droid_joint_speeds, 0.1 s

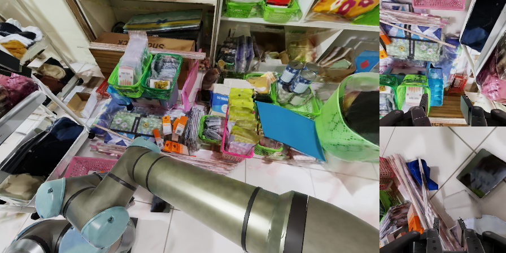R joints 157 -71 98 -104 -120 31, 213 185 146, 38 -37 -85, -53 66 -53, 28. L joints 96 -118 95 -96 -93 6, 360 461 508, 47 0 -88, 0 100 0, 49. Camera 81 -1 757, 51 6 -86, 8 -100 -2

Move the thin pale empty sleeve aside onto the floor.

[-0.01, -0.26, 0.51, -0.27, -0.32, -0.45, 0.68, 0.00, 0.00, 0.00, 0.00, 0.00, 0.00, 0.43]
